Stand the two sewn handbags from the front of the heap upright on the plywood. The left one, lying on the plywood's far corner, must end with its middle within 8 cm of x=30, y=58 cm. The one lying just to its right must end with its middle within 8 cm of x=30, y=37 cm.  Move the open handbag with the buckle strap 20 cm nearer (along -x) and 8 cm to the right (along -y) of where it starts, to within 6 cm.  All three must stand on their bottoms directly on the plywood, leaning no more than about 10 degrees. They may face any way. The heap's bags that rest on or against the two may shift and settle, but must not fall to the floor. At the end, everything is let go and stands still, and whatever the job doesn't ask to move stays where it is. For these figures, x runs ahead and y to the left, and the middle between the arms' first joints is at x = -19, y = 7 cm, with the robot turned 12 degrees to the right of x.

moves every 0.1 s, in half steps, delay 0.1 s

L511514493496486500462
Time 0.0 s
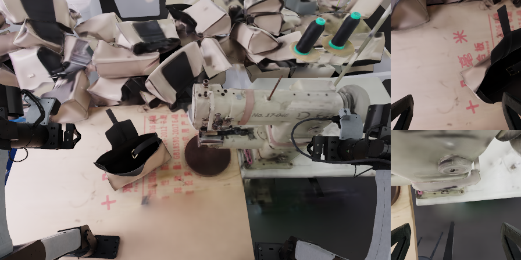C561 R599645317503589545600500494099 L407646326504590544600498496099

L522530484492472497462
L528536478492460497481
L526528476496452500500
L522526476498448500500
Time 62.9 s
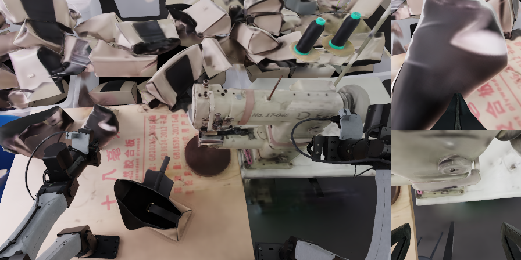C561 R599645317503589545600500494099 L416685342515547587598502482000

L493544443494494497500
L468554459494496497500
L449566469494500497500
L450566471496506498500
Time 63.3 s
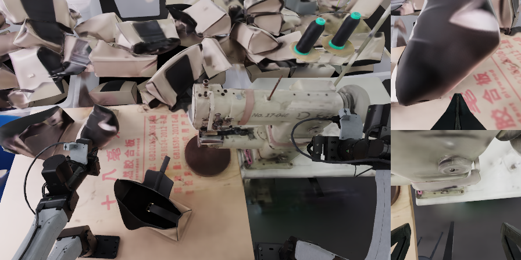C561 R599645317503589545600500494099 L413687335512546588599501486000

L460566474496512498500
L472564475496516498500
L489550487494516497500
L502540496494516495500
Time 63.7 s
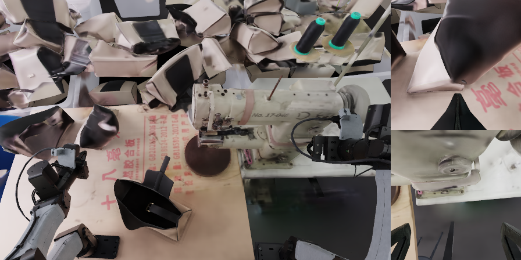C561 R599645317503589545600500494099 L402694334511545589599502487000

L507526507496512498500
L503514514498508498500
L496504522
L492498525
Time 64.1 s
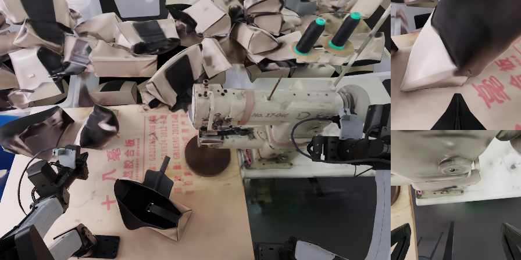C561 R599645317503589545600500494099 L401698335516546587598500482000

L492500523
L494502520
L497502516
L497502516
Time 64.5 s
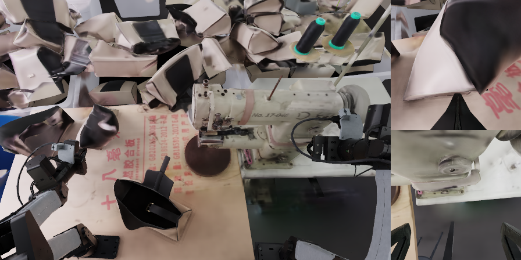C561 R599645317503589545600500494099 L399698340516546587598500482000

L497500516
L497500516
L499500512
L501500508
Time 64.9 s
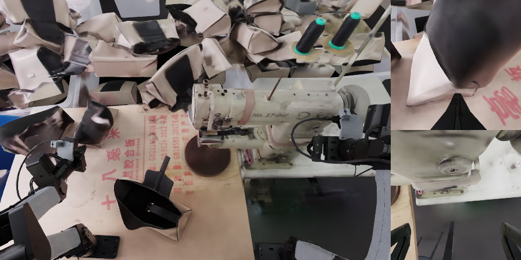C561 R599645317503589545600500494099 L398698342516546587598500482000

L502500504
hold
L504500502
L504500502
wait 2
L494494477500498500540
L490492455500498500540
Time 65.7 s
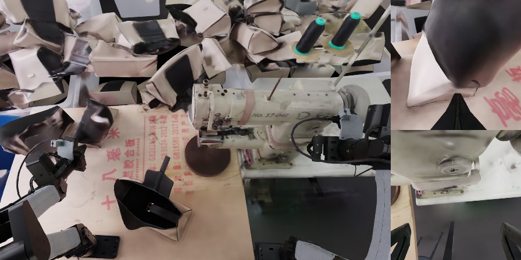C561 R599645317503589545600500494099 L398698342517546587598499481008

L490480437500498500540
L497478427500500500540
L503462428500494500540
L504442436502488500531
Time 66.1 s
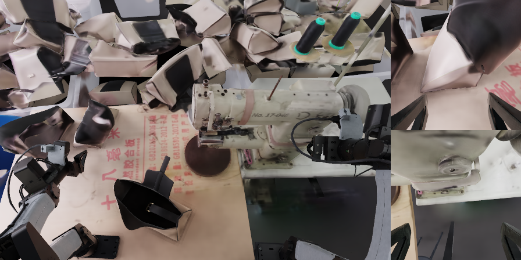C561 R599645317503589545600500494099 L394693335513547587599499486075

L499422444504480500516
L490408453504474500506
L478394458504466502500
L474394457504462502500
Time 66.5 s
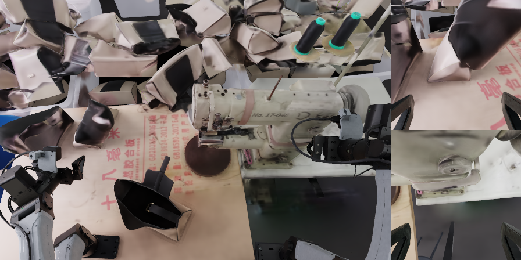C561 R599645317503589545600500494099 L395680325505547588600499494098

L477434470502470500500
L479472484500480500500
L487502491496488496500
L491512493494492495500
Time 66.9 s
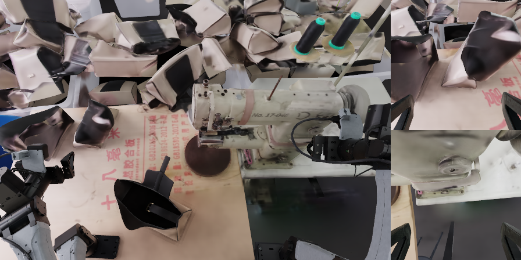C561 R599645317503589545600500494099 L393667322494544590600503506098

L493508493496494496500
L495508493496494496500
L496504496
hold
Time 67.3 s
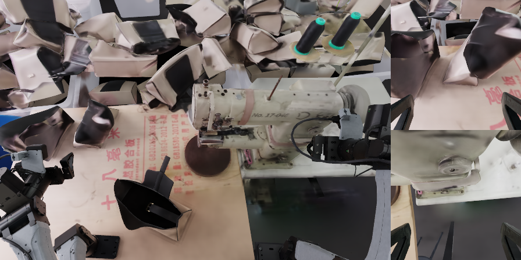C561 R599645317503589545600500494099 L392668321492545589600501508098

hold
hold
hold
hold
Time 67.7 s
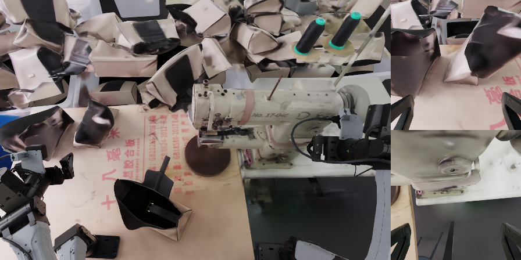C561 R599645317503589545600500494099 L392669321492546588600500509098

hold
hold
hold
hold
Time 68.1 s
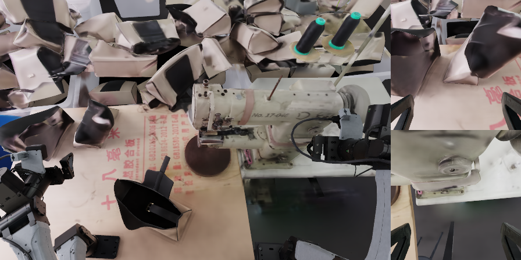C561 R599645317503589545600500494099 L392669321492546588600500509098

hold
hold
hold
hold
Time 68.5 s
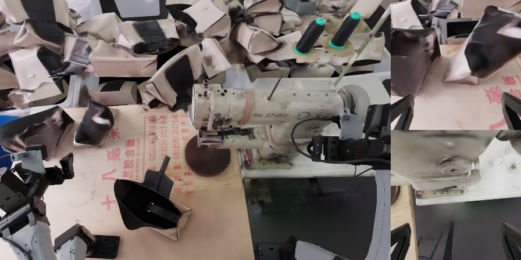C561 R599645317503589545600500494099 L392669321492546588600500509098

hold
hold
hold
hold
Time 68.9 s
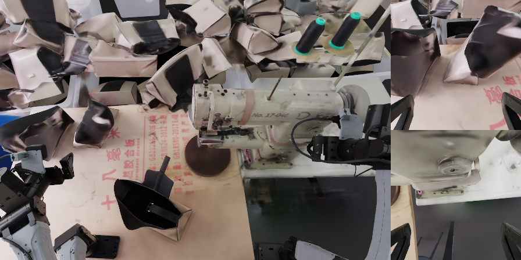C561 R599645317503589545600500494099 L392669321492546588600500509098

done
